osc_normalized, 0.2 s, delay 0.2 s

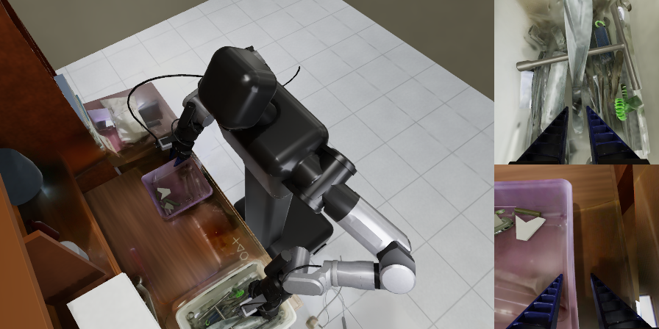R 198 -335 44, 59 -4 -80, -6 -100 0, 39. L 283 312 46, 56 -7 -82, -10 -99 1, 26. Camera 374 418 1239, -30 -40 -86, -80 60 0

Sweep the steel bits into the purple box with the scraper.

[0.031, -0.002, 0.076, -0.008, -0.044, 0.000, 0.23, -0.001, 0.003, 0.102, 0.012, 0.046, 0.005, 0.48]
